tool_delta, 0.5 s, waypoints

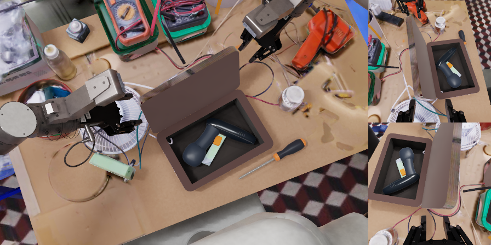R 146 909 347, -45 82 -36, -63 0 78, 28. L -108 837 196, 66 71 25, 35 0 -94, 50. Camera 1097, 0 98 20, 100 0 0

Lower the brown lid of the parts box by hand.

R500500500500500500500 L442494549500500499501
